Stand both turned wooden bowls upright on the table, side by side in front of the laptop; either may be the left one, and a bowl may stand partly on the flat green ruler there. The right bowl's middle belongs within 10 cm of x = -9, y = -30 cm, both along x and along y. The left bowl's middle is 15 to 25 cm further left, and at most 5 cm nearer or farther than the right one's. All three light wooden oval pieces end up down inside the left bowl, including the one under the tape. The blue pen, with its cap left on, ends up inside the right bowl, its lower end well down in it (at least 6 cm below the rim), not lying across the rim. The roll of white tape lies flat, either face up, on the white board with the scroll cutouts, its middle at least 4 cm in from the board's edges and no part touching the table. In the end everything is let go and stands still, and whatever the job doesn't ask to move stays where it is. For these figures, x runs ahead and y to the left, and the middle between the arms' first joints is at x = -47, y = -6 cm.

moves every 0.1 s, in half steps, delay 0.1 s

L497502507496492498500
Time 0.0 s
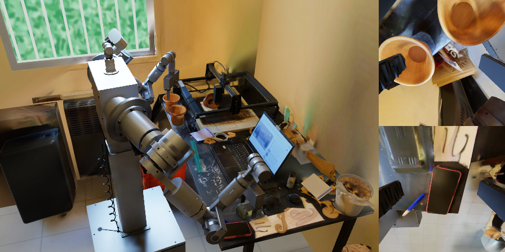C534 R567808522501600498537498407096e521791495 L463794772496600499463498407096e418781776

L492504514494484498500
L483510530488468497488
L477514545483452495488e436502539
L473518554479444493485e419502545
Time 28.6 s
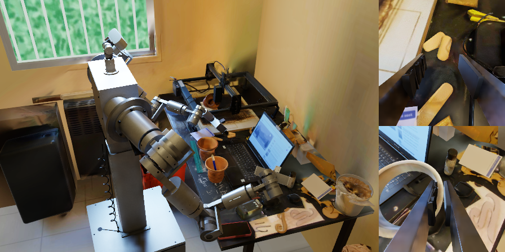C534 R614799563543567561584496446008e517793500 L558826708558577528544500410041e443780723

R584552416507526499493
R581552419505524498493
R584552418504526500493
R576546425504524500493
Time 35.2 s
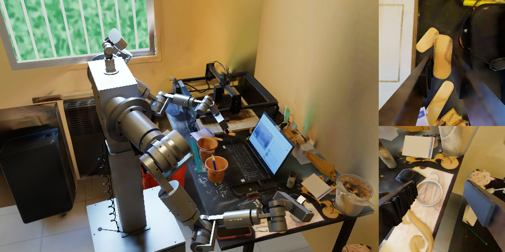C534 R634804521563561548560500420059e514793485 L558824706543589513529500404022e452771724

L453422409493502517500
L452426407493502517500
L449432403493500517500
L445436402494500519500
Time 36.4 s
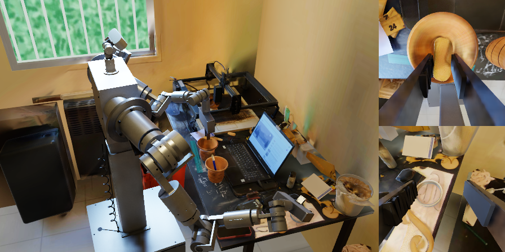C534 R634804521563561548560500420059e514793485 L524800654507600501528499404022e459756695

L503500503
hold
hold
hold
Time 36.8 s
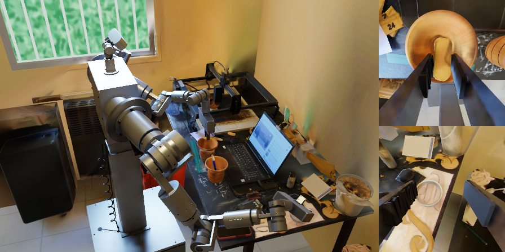C534 R634804521563561548560500420059e514793485 L524800654507600501528499404022e459756697

L500512500
L500524500
L497554501
L496576500e492522520
L495570502e495516522
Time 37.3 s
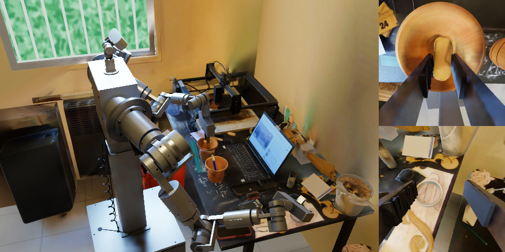C534 R634804521563561548560500420059e514793485 L524809654507600501528499404022e458758698

L498560506
L497546501
L499530502
L499516502502500501514e506496511
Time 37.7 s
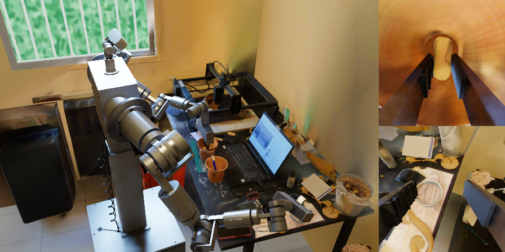C534 R634804521563561548560500420059e514793485 L523820654507600501528499404022e456762700

L499508502502500501508e509492515
L503502503
hold
hold
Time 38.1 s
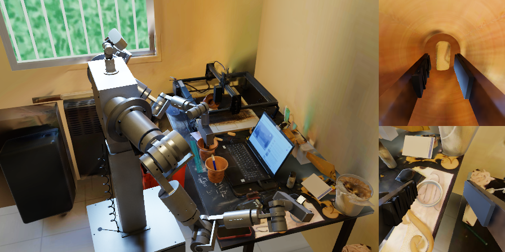C534 R634804521563561548560500420059e514793485 L523822654507600502528500404030e457761702

hold
L500484500
L500470500
L505446504
L508424508
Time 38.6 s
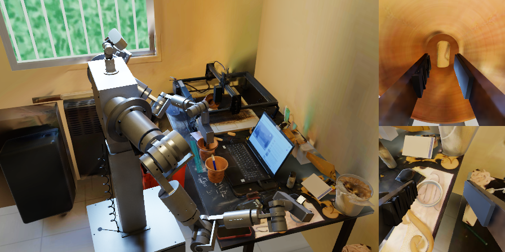C534 R634804521563561548560500420059e514793485 L523817655507600502528500404030e458759703

L526440530502496490500e525476534
L543464554508492482500e518490551
L560486585513488475505
L572500599513484473505
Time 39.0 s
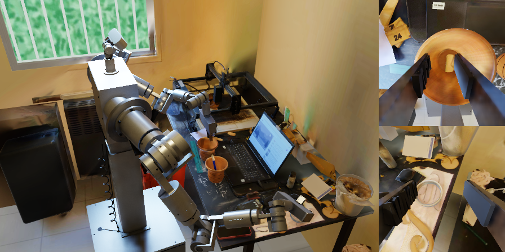C534 R634804521563561548560500420059e514793485 L530806664516598507533501406032e462756710

L573506606514484471505
L573506606514484471500
L570518604514484471505
L570528604515482469500
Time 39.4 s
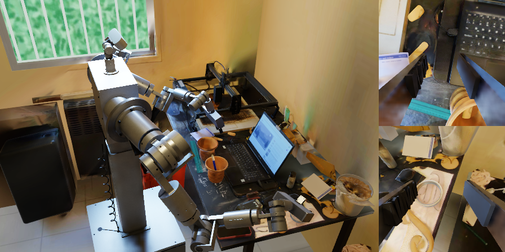C534 R634804521563561548560500420059e514793485 L547807686536591520544501410039e461759721

L559552598513486475500
L551570592509490482500
L540576581510490487500
L531576567507492488500
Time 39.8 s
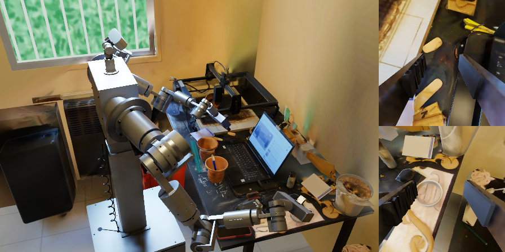C534 R634804521563561548560500420059e514793485 L560818706550581531553500415042e458764729

L521554543506496492500
L508532527504496495500
L504516510
L501504503
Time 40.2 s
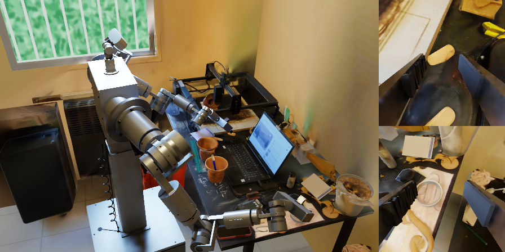C534 R634804521563561548560500420059e514793485 L564828714553577536556499417042e455767730

hold
hold
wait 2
L507510505500500500468
L515518511500500500468
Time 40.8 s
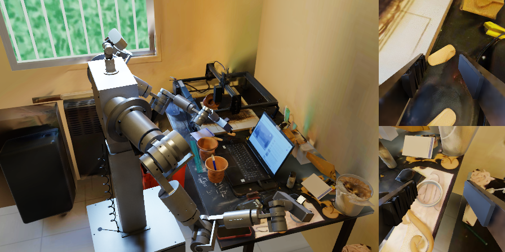C534 R634804521563561548560500420059e514793485 L565829715553577536557499418031e455767729

L518522514500500500480
L518524514500500500487
L516522513
L513520510
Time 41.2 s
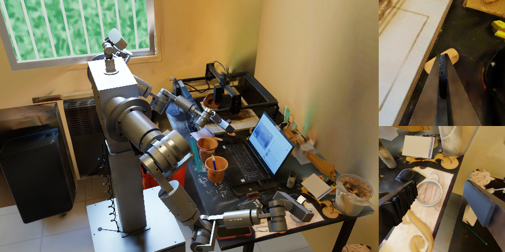C534 R634804521563561548560500420059e514793485 L568834717553577536557499418000e456766727

L507510505
hold
hold
hold
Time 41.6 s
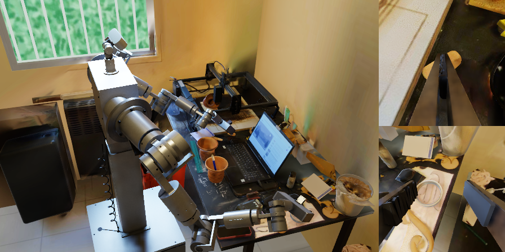C534 R634804521563561548560500420059e514793485 L570836718553577536557499418000e457765725

L500502500
L500504500
L500506500
L500506500
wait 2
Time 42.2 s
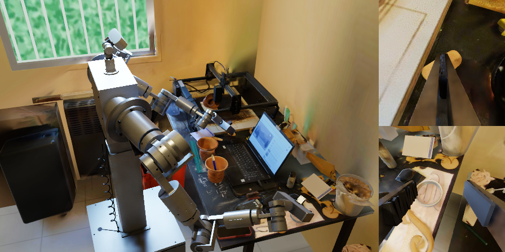C534 R634804521563561548560500420059e514793485 L570836718553576536556499417000e457765724

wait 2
L491502490500498500500
L485502479500494500500
L479502467499492502500
L476502464499492502500
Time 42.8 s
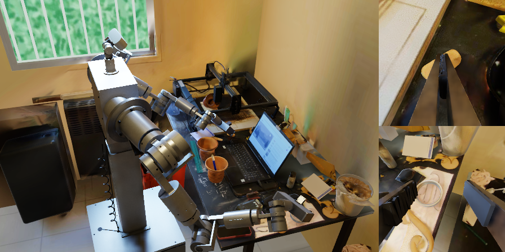C534 R634804521563561548560500420059e514793485 L568836716552577538559500419000e457765722

L475504461500492500500
L475502461500490500500
L476502469500492500500
L481502473500494500500
